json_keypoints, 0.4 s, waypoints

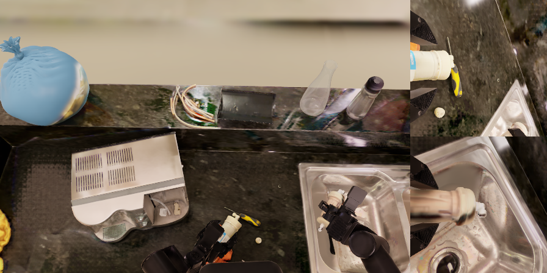R 439 -408 46, 47 -19 -86, -52 -85 -10, 50. L 337 -4 96, 60 -46 -65, -61 -79 0, 65. Camera 45 44 1298, 49 3 -87, 3 -100 -2
{"right": {"points": [382.3, -385.3, 149.5, 457.2, -378.3, 49.6, 420.3, -437.9, 42.6]}, "left": {"points": [264.6, 51.7, 174.4, 310.9, -37.5, 96.3, 362.5, 29.7, 96.2]}}

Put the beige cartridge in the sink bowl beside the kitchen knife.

{"right": {"points": [337.0, -506.7, 60.9, 397.2, -522.6, -42.6, 382.7, -547.1, -43.4]}, "left": {"points": [277.2, -31.3, 156.3, 290.9, -122.9, 68.8, 360.1, -72.5, 68.7]}}
